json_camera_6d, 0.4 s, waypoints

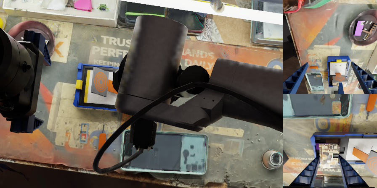R 14 -21 768, 2 4 100, -100 -9 2, 45. L -172 -4 705, 9 20 98, 8 -98 19, 100. Camera 789, 0 -19 -98
{"right": {"position": [0.014, -0.021, 0.768], "rotation": [-0.087, 0.995, -0.042, -0.996, -0.086, 0.022], "gripper": 0.045}, "left": {"position": [-0.172, -0.004, 0.705], "rotation": [-0.993, -0.064, 0.103, 0.083, -0.978, 0.194], "gripper": 0.100}}

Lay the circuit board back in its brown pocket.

{"right": {"position": [0.010, -0.014, 0.775], "rotation": [-0.080, 0.996, -0.047, -0.997, -0.078, 0.025], "gripper": 0.034}, "left": {"position": [-0.172, -0.004, 0.705], "rotation": [-0.993, -0.064, 0.103, 0.083, -0.978, 0.193], "gripper": 0.101}}
